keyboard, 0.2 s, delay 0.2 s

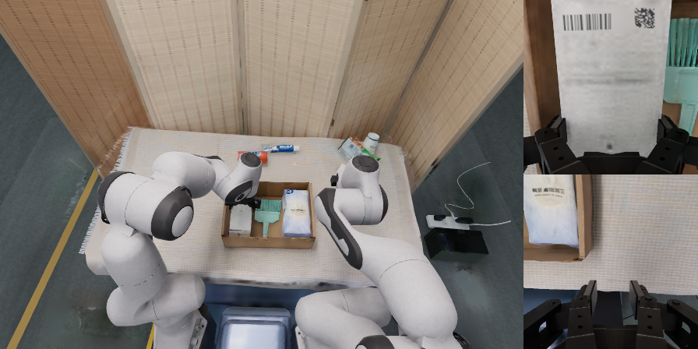R 276 988 495, -1 100 0, 100 1 -3, 33. L -66 1153 624, -13 99 -2, 99 13 -3, 75. Camera 1255, 1 82 57, 100 -1 0

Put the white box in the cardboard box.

R> x1 L> r6 z10
